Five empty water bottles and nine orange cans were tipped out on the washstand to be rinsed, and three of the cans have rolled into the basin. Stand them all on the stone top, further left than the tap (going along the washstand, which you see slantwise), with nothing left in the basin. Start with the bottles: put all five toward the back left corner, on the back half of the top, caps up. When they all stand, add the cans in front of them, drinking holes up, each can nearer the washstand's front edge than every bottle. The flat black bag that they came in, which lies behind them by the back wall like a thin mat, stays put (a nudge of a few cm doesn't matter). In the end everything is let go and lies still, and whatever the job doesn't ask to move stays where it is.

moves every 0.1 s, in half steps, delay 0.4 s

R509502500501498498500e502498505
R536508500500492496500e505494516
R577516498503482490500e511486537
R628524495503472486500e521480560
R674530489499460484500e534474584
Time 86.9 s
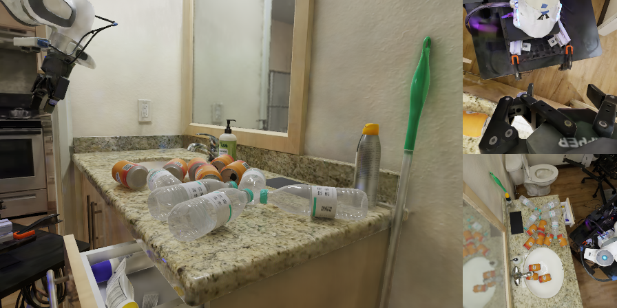C508 R366506450472593475419491558083e326403370

R709534480496450482500e550472606
R733540469490442484500e565474620
R746546456485434486500e581478628
R751550443478426491500e594488628
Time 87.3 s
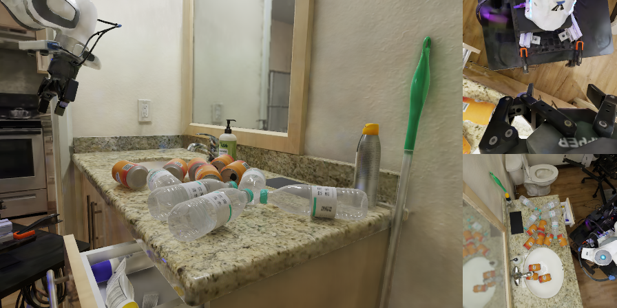C508 R376508450480595475414495550083e327402374

R745552431473422495500e606496623
R733554425469422500500e612506612
R712554421469424504500e610516598
R686554424470428507500e604522582
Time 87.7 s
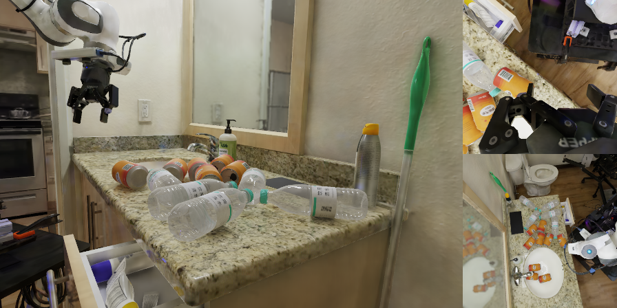C508 R408514444498595468403506523083e334399387

R658548432473436509500e593524565
R624538446478448509500e576522549
R588526464483462507500e555518532
R555512483489476504500e533512519
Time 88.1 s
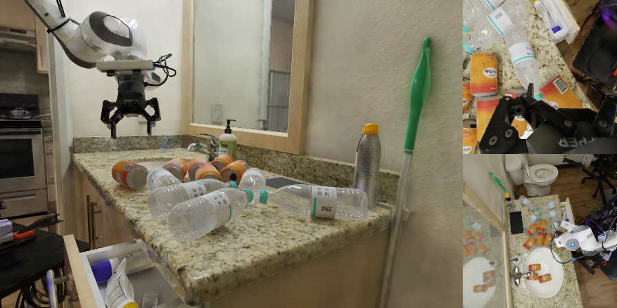C508 R440522432514590458402508484083e347399401

R534502495495486502500
R521494502497492501500
R517492502498494499500
R515492501
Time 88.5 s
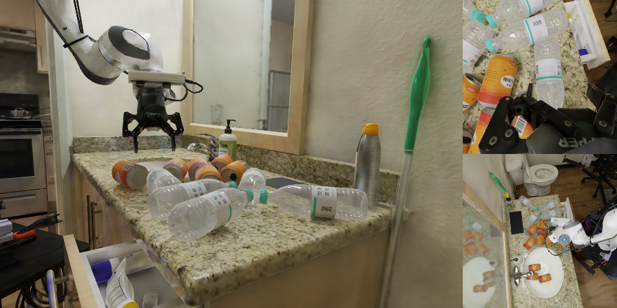C508 R456528424521586453408501462083e357402408

R514494498
R511496496
R508498497
R504500500
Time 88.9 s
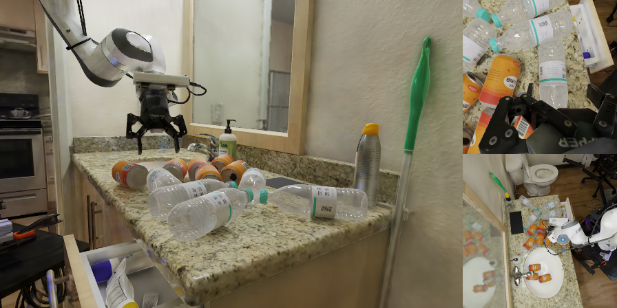C508 R458529423522585452409500458083e359402409

hold
hold
hold
hold
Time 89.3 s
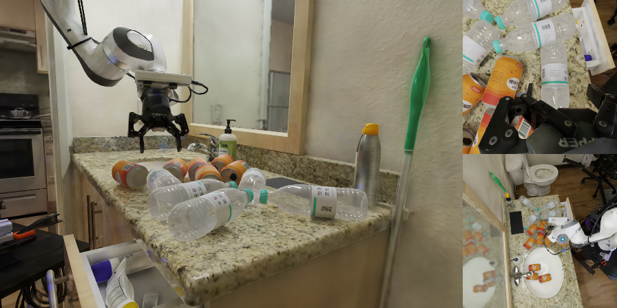C508 R460528423523585452410500457083e360402409

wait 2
R498528495
R498558490502498501500
R499586484
R497602479
R496582480
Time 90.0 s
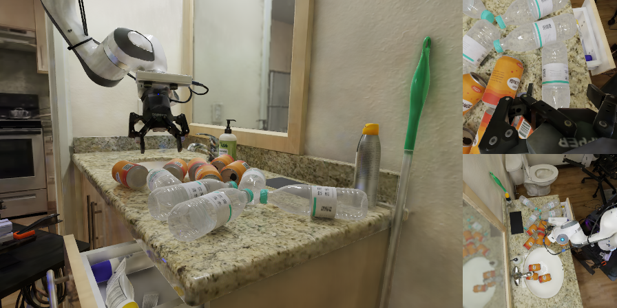C508 R460528423523585452410500456083e360403409

R497568483
R500552487
R501538489
R503528490
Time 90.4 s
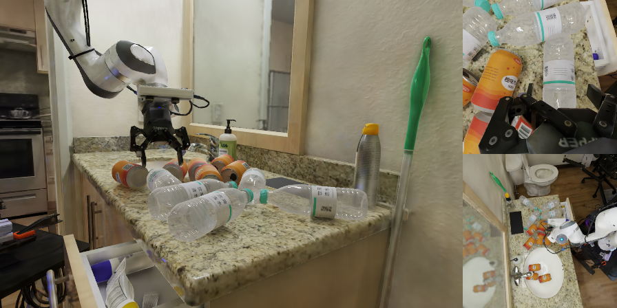C508 R461539421523585453411499454083e365405412

R502516492502504496500
R503508495502504496500
R502502496502504496500
R502498496500504496500
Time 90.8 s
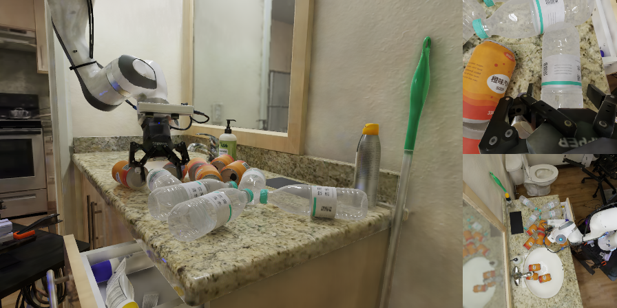C508 R461546420522585453411498454083e370408415

R502500496500504496460
R502500496500504496460
R501502498502504496460
R500502500501502498460
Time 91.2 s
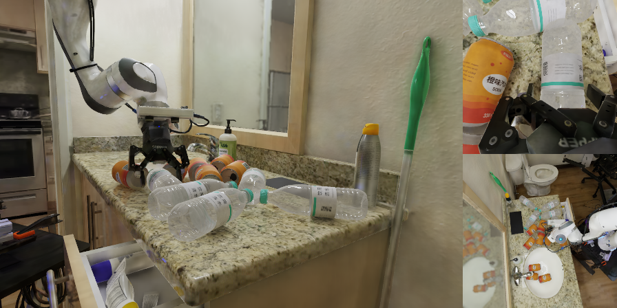C508 R461549419522585453411498454083e372409416

R497502501501502498460
R496502500500500500460
R496502500500500500460
R496502500500500500460
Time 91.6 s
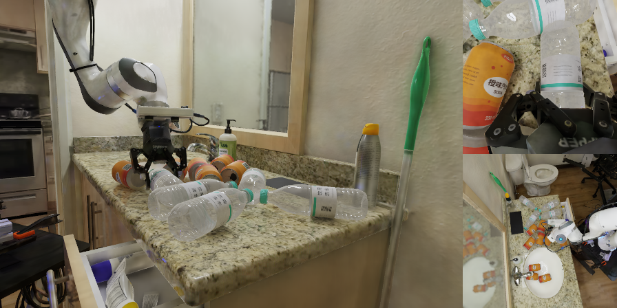C508 R461548419523585453411499455062e372409416

R496484500
R496466500
R485430499505498498490
R477394497510496498490
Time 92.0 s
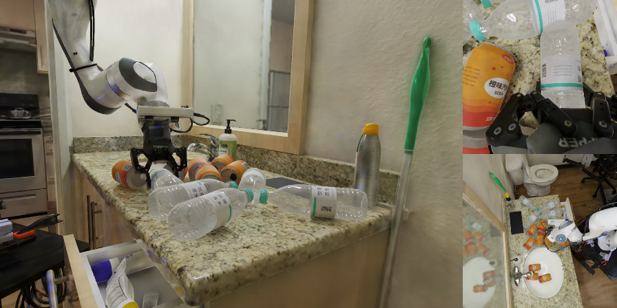C508 R461548419523585453411500455062e371408415

R451366491520492496490
R420350485529490496490
R420384482525492499490
R412396483527490500490
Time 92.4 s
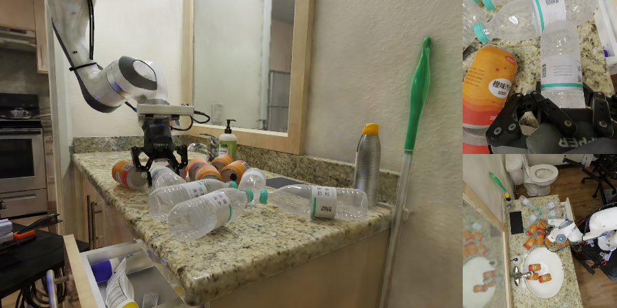C508 R462546419525585454411502455062e369407414

R413408485529488501490
R431436490521490502490
R450456493517492502490
R464476495510494503490
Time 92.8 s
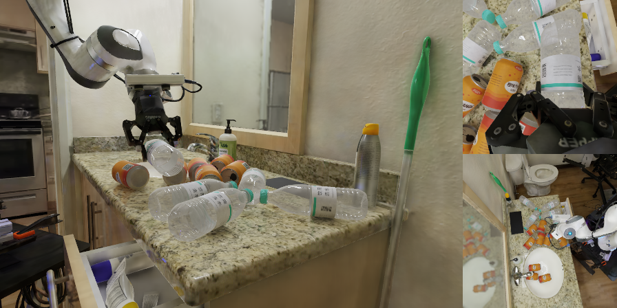C508 R458529419530588463412510453062e355401402

R474490498507496504490
R483496498504496504490
R486496497504496504490
R490492497
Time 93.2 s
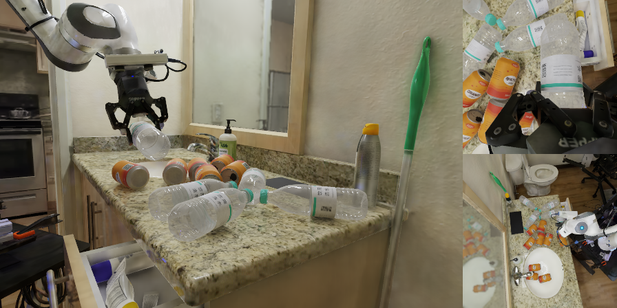C508 R451520417532590472414516452062e341398392

R492492498
R494492499
R496496500
hold
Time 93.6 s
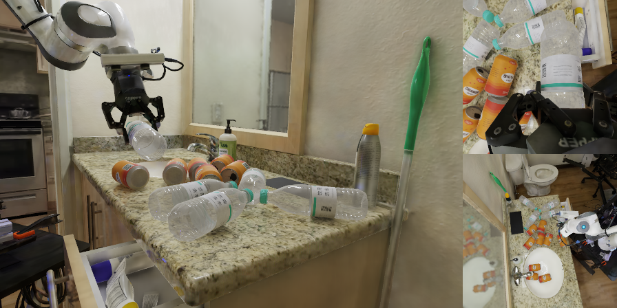C508 R450520417531591474414515451062e339398391

hold
hold
hold
hold
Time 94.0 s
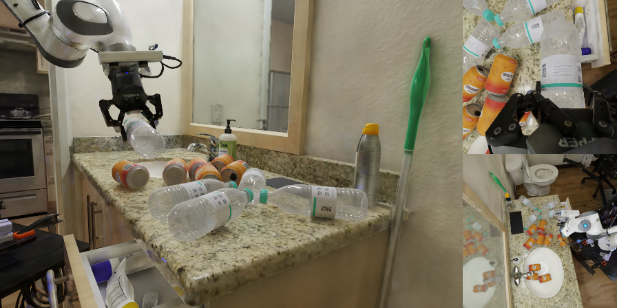C508 R449519417531592475415516450062e337398389

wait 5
R506502510501502498490e508500506
R517500542507504495490e520500514
R533496590519508489490e533500528
R552490650533514483490e551500546
R565486709544518480490e570502565
R566486760556522479490e585508585
R551494700541518485490e571508572
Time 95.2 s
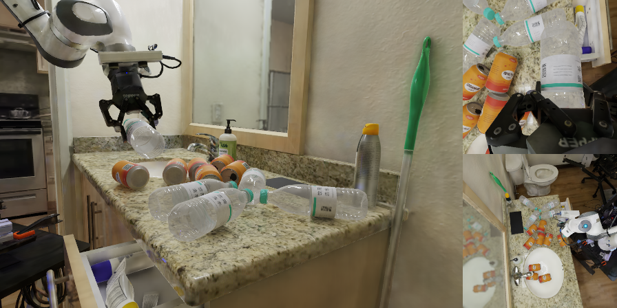C508 R449518419532592477415517451062e338398390

R542496727548520488490e576514585
R532490767563524491490e578522598
R524490714550520494490e562520578
R507488750559522498490e564528595
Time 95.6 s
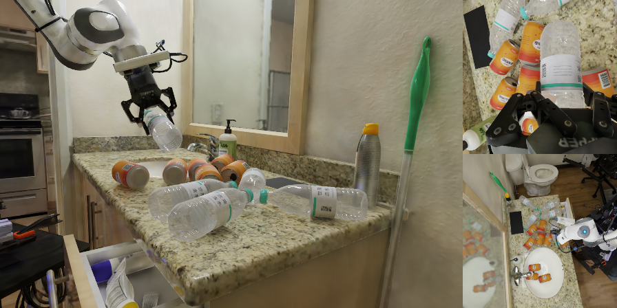C508 R455515447540592496414536463062e344398397

R485484783572526505490e561538609
R485488725556522504490e546532590
R461488751563522512490e544542607
R442484766572524518490e540552616
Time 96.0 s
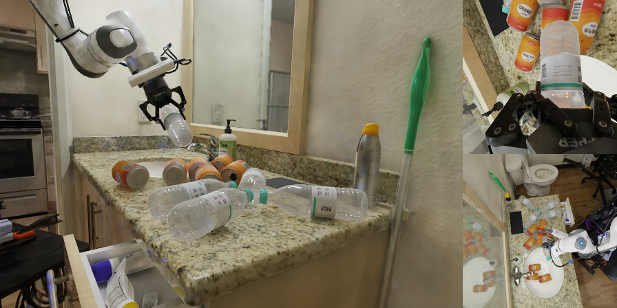C508 R457513481545588517414547482062e352400408

R455488706557520515490e529544593
R430490720562520520490e525552602
R414488721565522526490e520560606
R394482729571522533490e513566612
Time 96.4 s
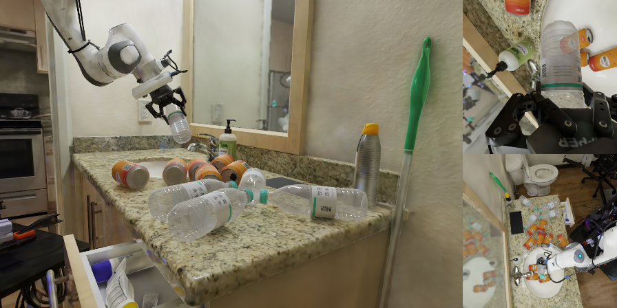C508 R452509517545580540411546507062e358404420

R384488717569520537490e508570609
R396492680561518535490e502568597
R419498638548514529490e500560580
R447500596532510521490e500546558
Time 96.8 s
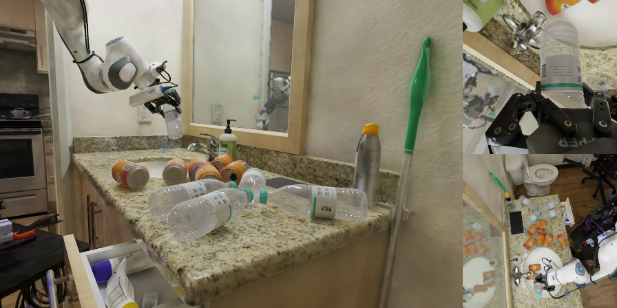C508 R440505549542568561409530529062e360410433

R474500561521506513490e499530538
R491498536512504508490
R495498522507502504490
R495498518
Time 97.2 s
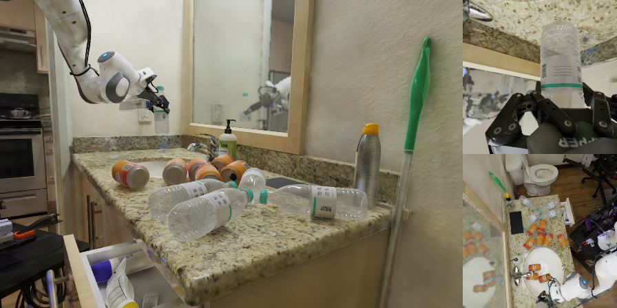C508 R424504573537554575409505542062e360418444

R492500516
R490502515
R490504515
R492504512
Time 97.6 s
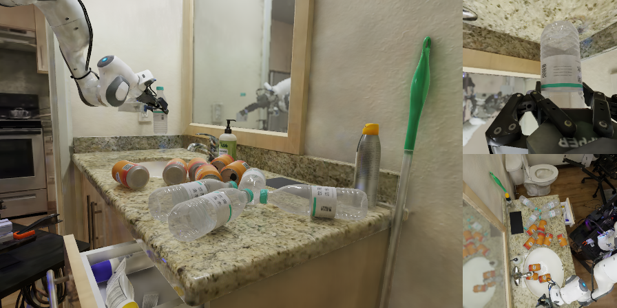C508 R422504577537552577410499544062e360420447

R496502507
hold
hold
hold
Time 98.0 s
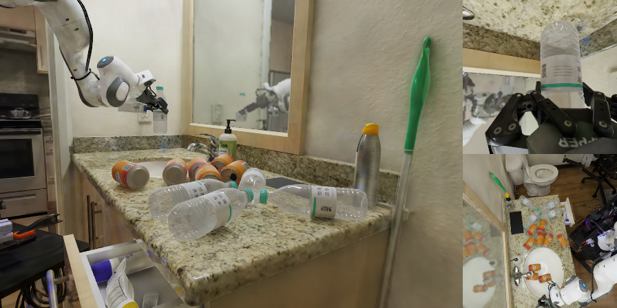C508 R421504578537551578410498544062e360421448

hold
hold
hold
R510514521
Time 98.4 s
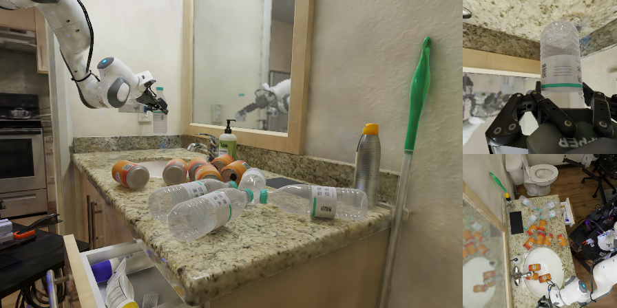C508 R421504579537551578410498544062e360422449

R520528546
R531542567
R536554583
R534550575
R536550581
R538550584
R534540575
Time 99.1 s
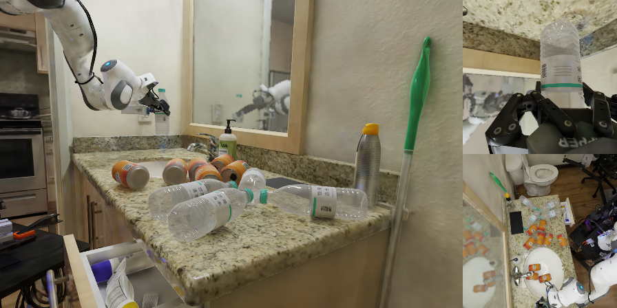C508 R423505582537550578410498544062e361424451

R536542579
R536546583
R535540573
R534542575
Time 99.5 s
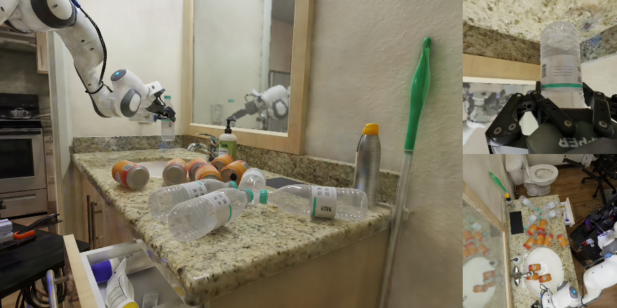C508 R427512592537550578410498544062e364434459

R536542576
R530544564
R526544551
R517540533
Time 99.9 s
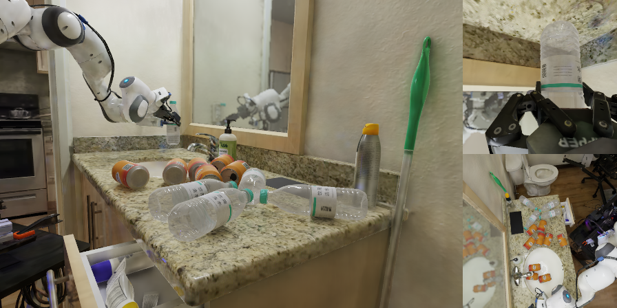C508 R432519603537551578410498544062e367447465

R512536521
R509526513
R508520511
R507512508
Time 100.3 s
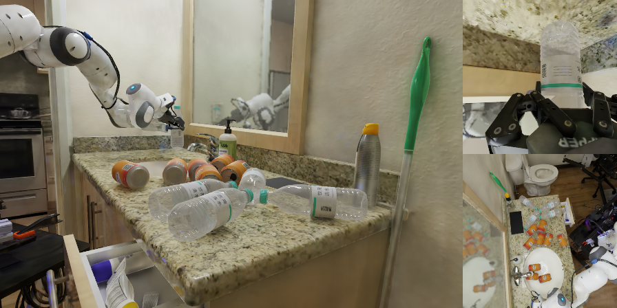C508 R435525610537551578410498543062e369458468

R506508505
R505506503
R505506503
R506506501
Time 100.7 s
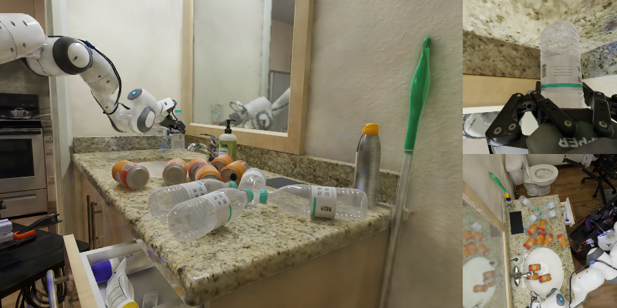C508 R436528612537550579410498543062e369464470

R504506500
R504506500496500503516
R504504500497500501516
R503502499499500502516
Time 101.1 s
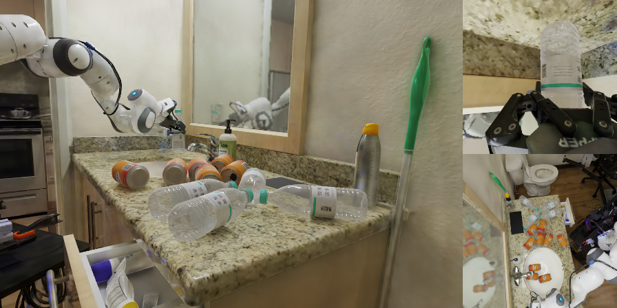C508 R436528612537549579410498543062e369465470

R503500499500500500511
R497488487
R492474476
R483438458500500500505
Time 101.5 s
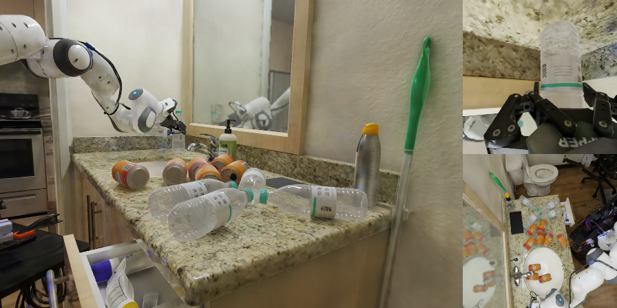C508 R436529612537551578410498543071e369465470

R474404440499500502505
R467374427
R462356420
R457350416495500502500
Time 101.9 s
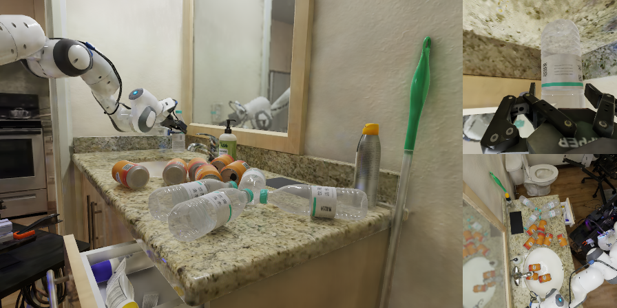C508 R436528612537550578410498543079e369463469

R455356412494500504500
R452366409491500504500
R452370409491500504500
R452382413491500504500
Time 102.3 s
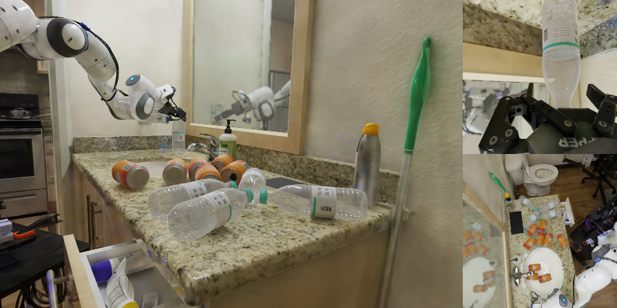C508 R435510609538548579410498544083e368450466

R455394417491500504500
R461436431491500504500
R467472445491500504500
R474500458494500504500
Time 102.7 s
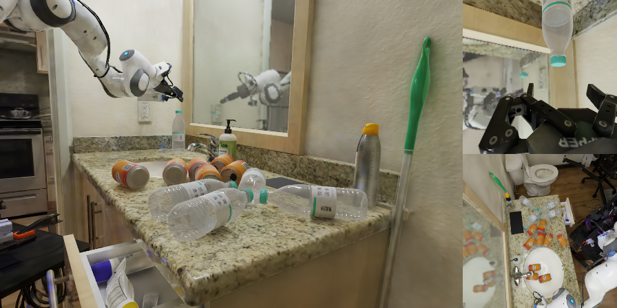C508 R432487602538547580410498544083e364432457

R479514467
R480514472
R481508475
R482502478
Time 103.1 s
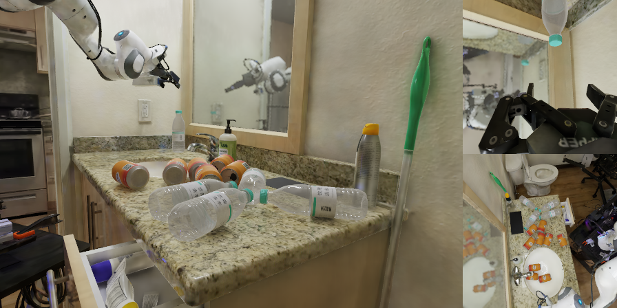C508 R430475597537549579410498544083e360423450

R485502481
R489506486
R496508491
R501508498
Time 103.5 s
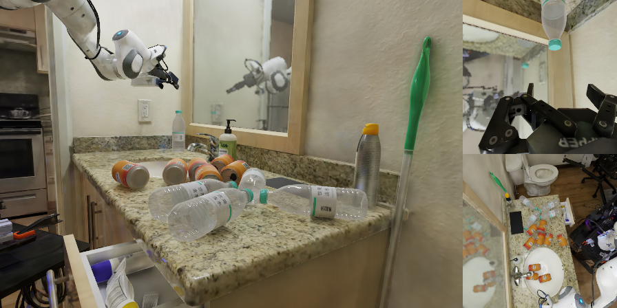C508 R429476595537550578410498544083e360421449

R503506504
R504502506
R504500506
R503498508
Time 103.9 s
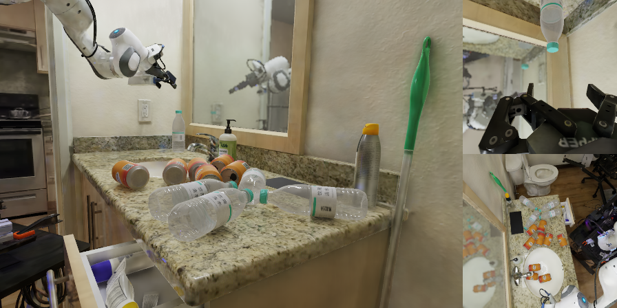C508 R427476592537551578410498544083e358419447

R503500508
R503500508
R503500508
R503500508
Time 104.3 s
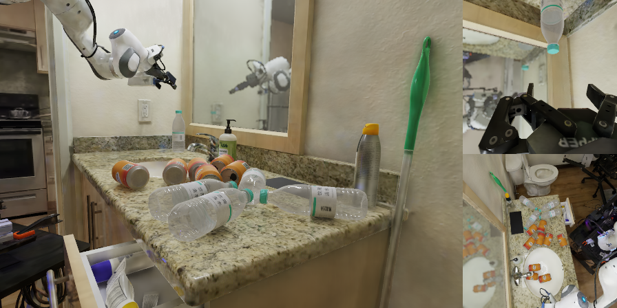C508 R427476592537551578410498544083e359419447

R503500508
R523504498498502499500e510506503
R580520471495510502500e527510500
R663544425489524508500e551516492
R756570360482540513500e579522481
R714558382485534512500e566518484
R754572334483544516500e581524473
R661550389488530514500e554518482
R717572318484542519500e574524468
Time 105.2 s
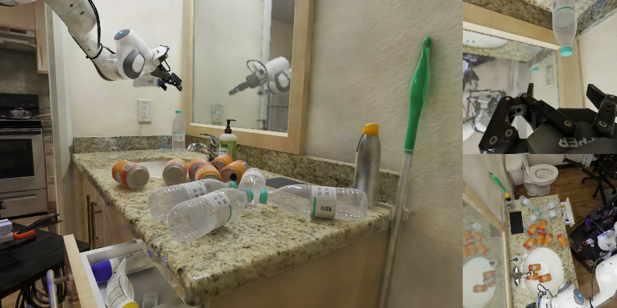C508 R439480586541553574413497550083e362420446

R653554364487530516500e556518474
R719578270484548523500e580526453
R659558327488536519500e558520464
R706580230486552524500e579528441
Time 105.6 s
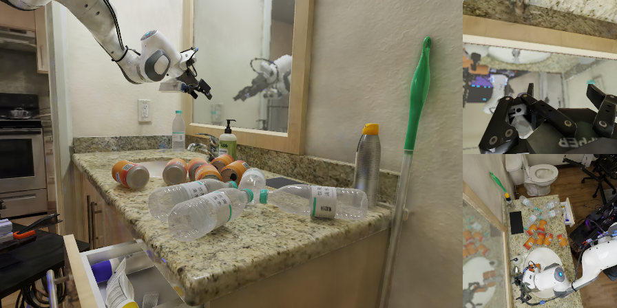C508 R475489563551561560426496567083e373423442

R641558304488538519500e558522455
R672580206487552525500e575530430
R618558288490538520500e555522449
R634578194489554526500e567530424
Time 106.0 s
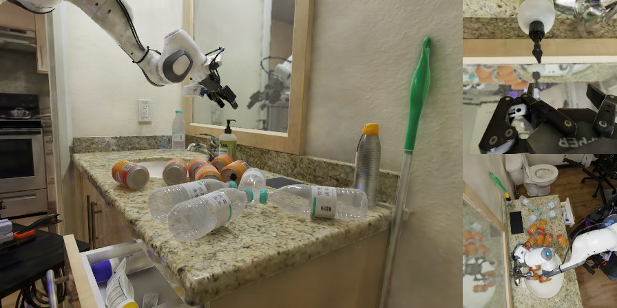C508 R504499532557570544442496582083e382425436

R590556281493538519500e548524444
R595572196490552524500e557530419
R560552286493536519500e540522442
R556566215492548525500e545528420
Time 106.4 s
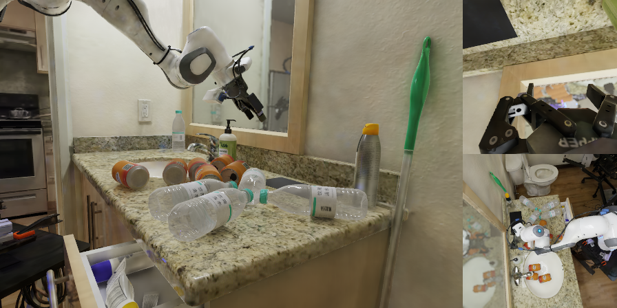C508 R527510493558577526464495593083e392429427

R534546300494534517500e531520444
R525554246494542521500e532524427
R511558228495546524500e532526420
R504544292495536520500e523520437
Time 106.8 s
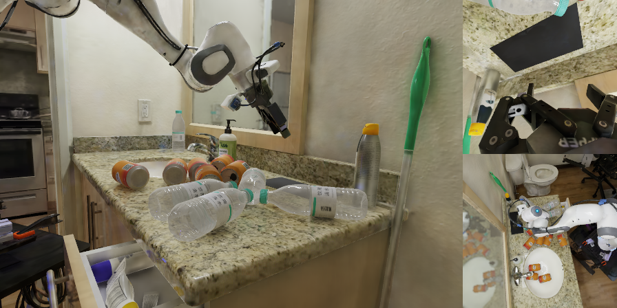C508 R541519452554584511486496599083e399432417

R497538310496532516500e519520440
R492526373496524512500e512514459
R492518427497516510500e507510477
R493508465496510507500
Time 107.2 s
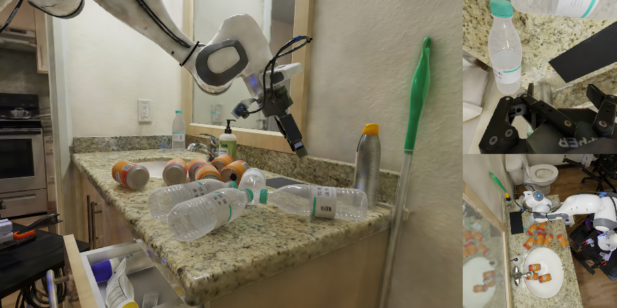C508 R544527415546589499507497600083e403435407

R496504487496506507500
R495502493497504505500
R496502491497504505500
R495502488496504504500
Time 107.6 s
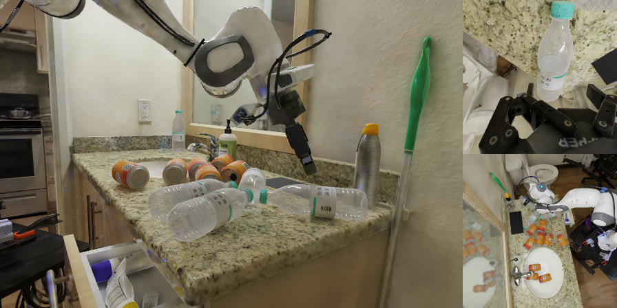C508 R544531395542590494518498598083e405437400

R496502489496502504500
R498500490
R499500493
R501500494
